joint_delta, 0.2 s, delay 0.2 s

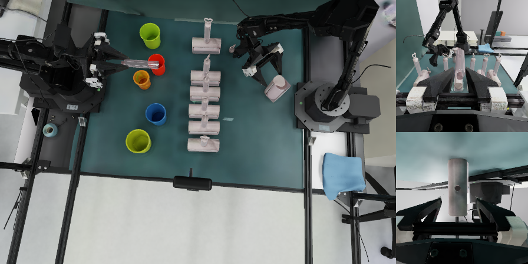R joints -31 23 22 13 104 12, 71 -257 85, -62 -60 -50, 69 -72 1, 65. L joints -1 -71 78 -7 -8 6, 0 220 263, 0 -100 0, -100 0 2, 19. Camera -315 -9 901, 20 1 -98, 8 -100 1

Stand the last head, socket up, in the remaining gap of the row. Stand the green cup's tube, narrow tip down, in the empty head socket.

R510492537502476492501 L500500500500500500481
